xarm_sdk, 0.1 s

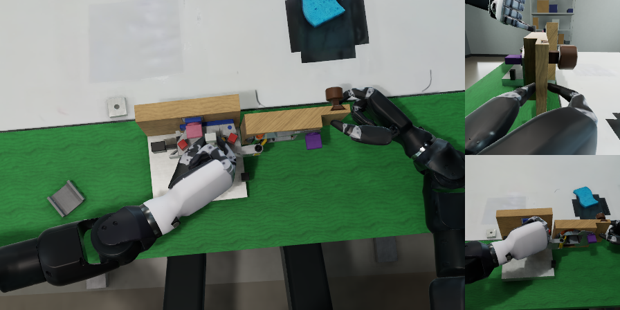R 514 -166 86, -6 100 0, 100 6 1, 13, tips 6 99 171, 8 132 184, -6 94 121, -25 98 124, -43 98 120. L 468 47 159, 88 -2 -48, -1 -100 2, 16, tips 5 118 162, 5 160 167, 14 113 108, 34 116 106, 51 119 104. Camera 306 23 1218, 13 -1 -99, -5 -100 0
right.set_servo_cartesian([513.9, -166.3, 85.7, 81.4, -89.5, -167.7])
right.set_gripper_position(121)
right.move_thumb(6.4, 98.9, 170.9)
right.move_index(8.5, 132.4, 184.1)
right.move_middle(-6.4, 94.3, 120.6)
right.move_ring(-24.6, 97.7, 123.8)
right.move_little(-42.9, 98.4, 120.0)
left.set_servo_cartesian([468.2, 47.0, 158.9, 177.4, -61.1, 1.6])
left.set_gripper_position(149)
left.move_thumb(4.6, 118.3, 162.2)
left.move_index(5.2, 160.5, 167.0)
left.move_middle(13.9, 112.7, 108.3)
left.move_ring(34.5, 115.7, 106.2)
left.move_little(51.2, 119.4, 104.3)

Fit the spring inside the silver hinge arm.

right.set_servo_cartesian([514.0, -166.3, 85.7, 82.9, -89.5, -169.2])
right.set_gripper_position(0)
right.move_thumb(6.5, 99.1, 170.8)
right.move_index(8.5, 131.8, 183.9)
right.move_little(-42.9, 98.4, 119.9)
left.set_servo_cartesian([467.3, 47.1, 152.5, 177.4, -60.5, 1.3])
left.set_gripper_position(0)
left.move_thumb(4.6, 118.2, 162.2)
left.move_index(5.2, 160.3, 167.0)
